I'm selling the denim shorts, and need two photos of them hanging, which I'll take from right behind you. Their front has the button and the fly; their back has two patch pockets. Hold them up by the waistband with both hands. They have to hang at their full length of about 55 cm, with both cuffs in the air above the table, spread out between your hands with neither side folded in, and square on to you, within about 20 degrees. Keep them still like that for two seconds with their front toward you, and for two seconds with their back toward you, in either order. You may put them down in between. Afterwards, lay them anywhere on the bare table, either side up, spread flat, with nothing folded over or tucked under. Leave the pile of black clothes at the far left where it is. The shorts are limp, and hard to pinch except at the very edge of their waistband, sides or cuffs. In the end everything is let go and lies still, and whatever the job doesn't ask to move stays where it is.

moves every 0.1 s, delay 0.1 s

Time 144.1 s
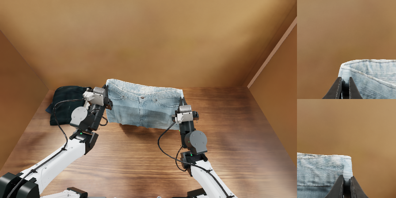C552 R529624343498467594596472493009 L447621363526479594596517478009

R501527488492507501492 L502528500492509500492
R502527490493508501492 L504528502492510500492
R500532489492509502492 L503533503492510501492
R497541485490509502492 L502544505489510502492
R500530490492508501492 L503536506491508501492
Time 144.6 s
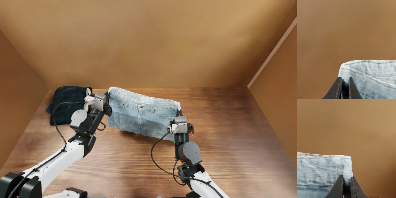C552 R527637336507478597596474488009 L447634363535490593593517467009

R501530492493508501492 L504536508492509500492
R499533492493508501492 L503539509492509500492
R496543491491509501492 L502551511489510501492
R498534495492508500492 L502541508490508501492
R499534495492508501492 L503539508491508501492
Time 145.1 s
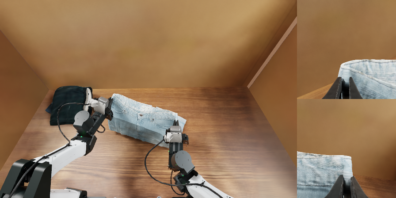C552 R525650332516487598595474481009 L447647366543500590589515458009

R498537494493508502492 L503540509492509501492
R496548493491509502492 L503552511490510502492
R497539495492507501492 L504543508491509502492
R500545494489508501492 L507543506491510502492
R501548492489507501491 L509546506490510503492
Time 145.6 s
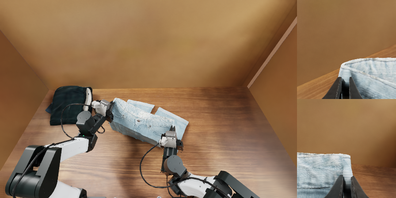C552 R522657329524490597594478474009 L446657369547504588587515453009

R501550492489507501491 L509550507489511503492
R501547493490506500491 L508546506490510502492
R503535494493505500491 L507534504493509501492
R502525496496505501492 L505520505497507501492
R500519497497504501492 L504513506499506501492
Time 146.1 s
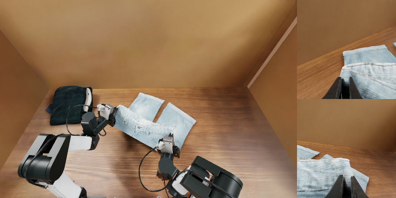C552 R521671327530500595593476471009 L448672370553516583583511445009

R500518498497503501492 L503513507499506502492
R499514498498503502492 L502511507500506502492
R499514499498503502492 L502509507500505502492
R499514499498503501492 L502511507500505502492
R499515499497503501492 L502511507500505502492
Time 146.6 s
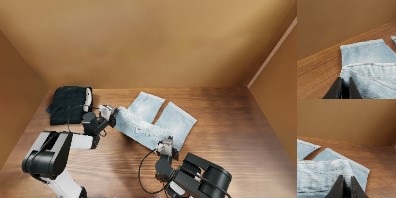C552 R521675325533503594592477469009 L449676370555519581581510443009

R499512500498503501492 L502509507500505501492
R499507501 L501504507501504501534
R498505502 L500501507502503501534
R498504503 L500502506502503501522
R496504503 L501503506502503501500
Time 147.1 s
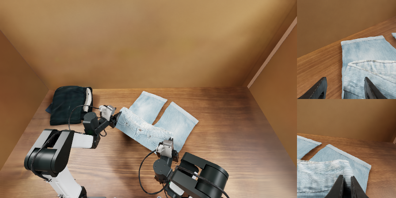C552 R522678324535504593591478466009 L449677370556519581581510442041

R496503503 L501504505501503501500
R497502502 L502503503501504501500
R497501502 L503500501501504501500
R498500501 L503500500501503501500
R498500501 L502500499
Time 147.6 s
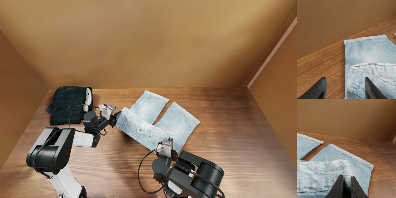C552 R521678325536505593591477466009 L449678372557519580580510440042

L501502499
hold
hold
hold
hold
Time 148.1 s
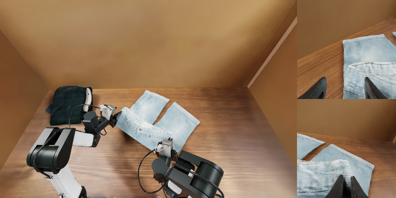C552 R521679325535505593591477466009 L449678372558519579579511439042

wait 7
L496491493
L492481487
L494472481497494498505
L499466476496490496505
L508478479490482494510
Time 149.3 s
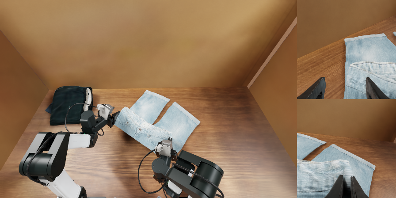C552 R521679325535505593592477467009 L447672368555522580581508442046

L515491484485475491508
L517500488481469489512
L511501492480463489509
L508493496483460488512
L507481501488458488509
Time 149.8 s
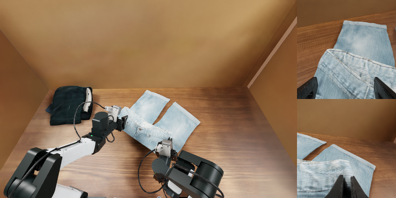C552 R521679325535505593592477467009 L458677360533547582594490467066

L507477501489457487512
L508478500489457487509
L510483500489457486512
L512489499489458486508
L515490498490458486508
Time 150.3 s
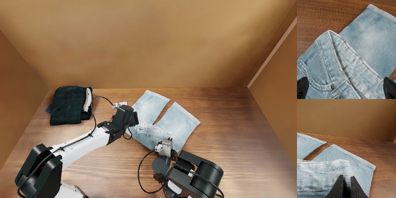C552 R521679325535505593592477467009 L465674357500569573598484516085

L518489498491459486505
L522489498492459485500
L524491498492460485500
L526493498492461485500
L529496497492462485500
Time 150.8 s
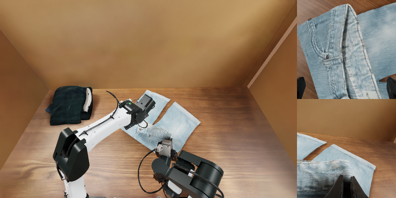C552 R521679325535505593592477467009 L472672354475585546578489562089

L529499496493467486500
L527501495494471487500
L520502495497481491500
L513502496500488493500
L508501495501494497500
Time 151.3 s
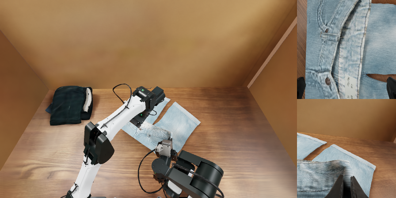C552 R521679325535505593592477467009 L480672353473592529553489584089

L505500495500497499500
L504500496
L504501496
L503502496
L502501498
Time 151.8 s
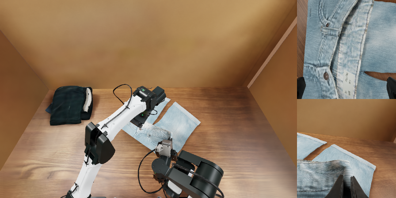C552 R521679325535505593592477467009 L481672352474592529551488585089

hold
hold
hold
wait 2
L500507501501502500496
L500515502501503500500
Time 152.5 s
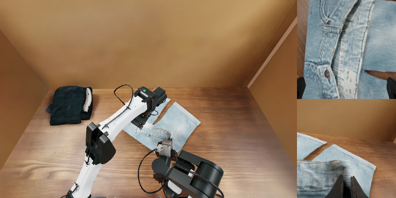C552 R521679325535505593592477467009 L481672352474592529551487585088

L498525500499505502490
L497522499499507502492
L496511499500506501500
L496506498500506500492
L497503499501506500495
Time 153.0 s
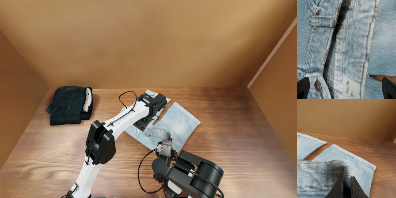C552 R521679325535505594592477467009 L482685353474592528554490583075

L496502499501505500500
L496500499501505499500
L496498499502504499495
L496496499502504499495
L496496499501504499494
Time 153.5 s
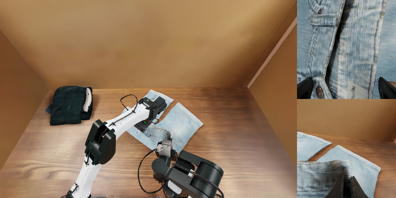C552 R521679325535505594592477467009 L483691354475592529558490581069

L496496500501504499500
L496497499501504499500
L495496498501503499500
L494494497500502500495
L494492497500502500495
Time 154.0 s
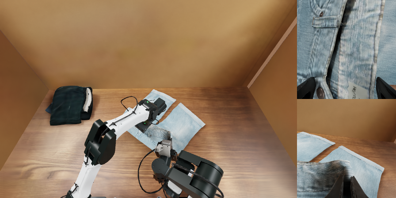C552 R520679325535505594592477467009 L483692354476592531559488580064

L494492497500502500490
L495492498500502500490
L494492497500502500490
L496494497500501500490
L497497497499501500490
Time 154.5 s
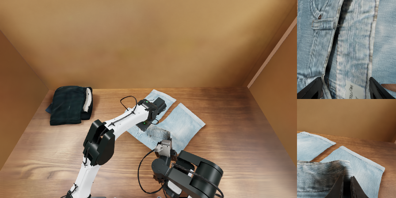C552 R520679325534505594592476468009 L483690354478592533561487578048

L497500497499500500490
L498502497499500500490
R502499500 L499502497499499500490
R502499500 L499503498499499500490
R503499500 L499503498499499500490
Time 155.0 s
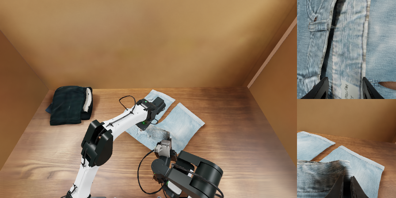C552 R520679325533505594592476469009 L483690354478592533561486578035

R503499500 L499503498498499500490
R503498500 L500503497498500500490
R503498500 L500503498499500500490
R503498500 L500503498499500500490
R504498500 L500503498499500500490
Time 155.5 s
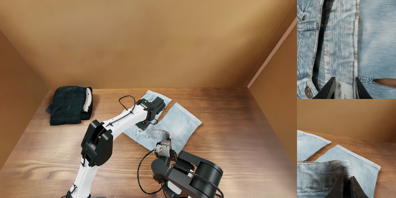C552 R519679325532505594592475470009 L482690354478592533561487578020

R504498500 L500503499499500500490
R504498499 L499503499499500500491
R505498499 L500502499499500500492
R505498499501503501492 L500502498499500500493
R505498499 L500502498499500500494
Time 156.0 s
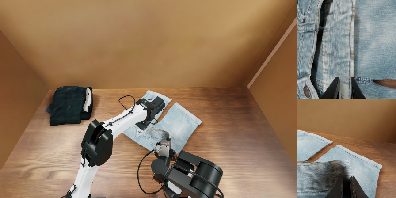C552 R519679325531506595592475471009 L482690355477592533561486578011

R505498499 L500502498499500500495
R505498499 L500503498499500500495
R505498499 L500503499499500500495
R505498499 L500503498499500501505
R504498499 L500503498
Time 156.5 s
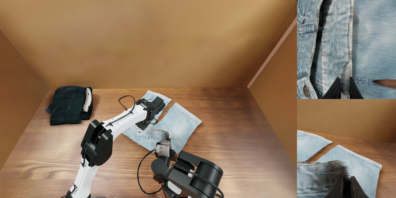C552 R519679325531505595592476471009 L482689355478592533561486578010

R504499499 L500503499
R504499499 L500503499
R504499499 L500503499
R504499499 L500503499
R503500499 L500503499
R503500499 L500503499
R503500500 L500503499
R503500500 L500503499
R502500500 L500503499
R502500500 L500502499
R502500500 L500502499
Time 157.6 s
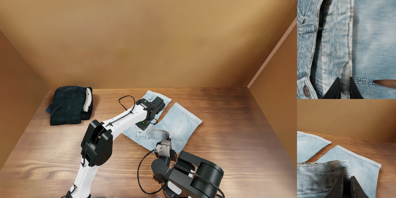C552 R519679325533505594592476469009 L482690354478592533560486579010

R502500500 L500502499
L499502499
L499502499
L499502499
R501500500500500500514 L499502499499501501490
R501500500500500500508 L499502499
R498502500499499498500 L498501501
R477509503494486493500 L503496508503501500491
R471510506494482493500 L504496509504501499491
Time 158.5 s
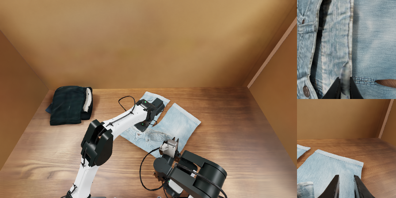C552 R528676323550502587586484451017 L481691352477593529560491579010

R471509507494481494500 L504496509504501499491
R472507507495482495500 L503496507503501500491
R478503504496484496520 L502496507503500500491
R486499500497486497520 L503496506
R501487488498488499514 L503498505
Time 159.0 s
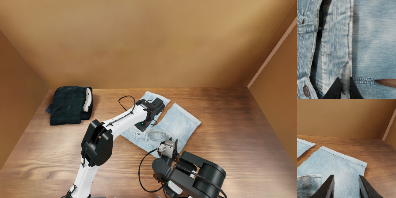C552 R525677323543503590588478458036 L481690353477592530561490579010

R513476478498490500506 L502499503
R520469482499492508500 L505498498504503497491
R524468491500495516500 L507494495507507494491
R519476519497499526500 L507490485510513491491
R511479544494501534500 L507479476512518488491
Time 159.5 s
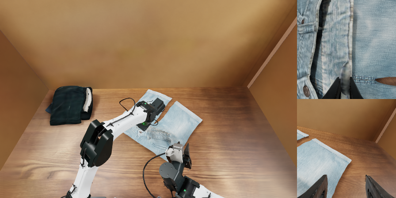C552 R538668316546510588586470459042 L484692355484590540563478574010

R504489563489499537500 L510475473513522485491
R499498571487496539500 L512478470511526484492
R496501574486495540500 L511486467508528484492
R495501574486496541500 L510491467507529484492
R496497574487498542500 L509494468506530483492
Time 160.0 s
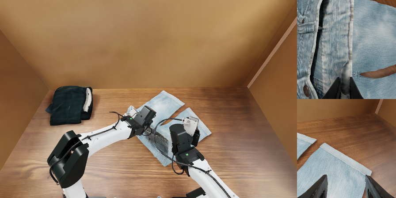C552 R550665340551545574585490448042 L487683351517576562569446548009

R498496574488500542500 L508495470505531481492
R499496573489502541500 L506497474504531480492
R500495572489503540500 L506498476503531479492
R498495564492503536500 L509501480502533477492
R497494556494503532500 L511502483501534475492
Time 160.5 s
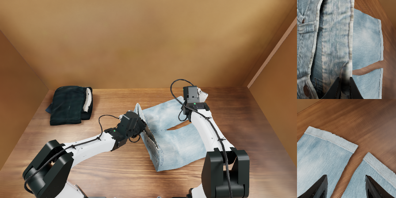C552 R558665368534577554577510437042 L487681350553558562561423520009

R492496534498501524500 L512505488500535474492
R490496520502499518500 L513515489497536475492
R489498507502498513500 L513521490494537476492
R491497505502498511500 L514518492493537474492
R493499505502498509500 L516512496492537473492
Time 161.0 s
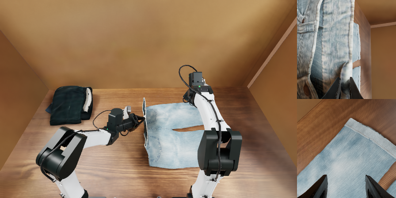C552 R558664375525582551574519435042 L488682360584530545535406497009

R494498504501498509500 L514515496489536474492
R494499504501498507500 L511516494488532479492
R494500503501498506500 L508517492487528483492
R494502502500498504500 L505515486488521490492
R497502501 L503514482488515496492
